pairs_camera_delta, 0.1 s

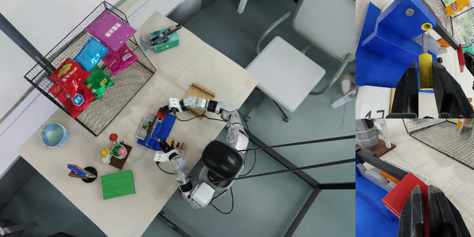R -84 -37 1292, -93 28 23, -21 -94 28, 7. L -87 120 1254, -56 -58 59, 24 -80 -55, 13. Camera 1331, 0 -28 -96

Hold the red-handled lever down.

R: position x=+1 y=+3 z=+2 rotation rx=-0.4 ry=+0.7 rz=-0.8 grip=-1 | L: position x=+1 y=-1 z=-1 rotation rx=+0.4 ry=+0.2 rz=+0.2 grip=-13
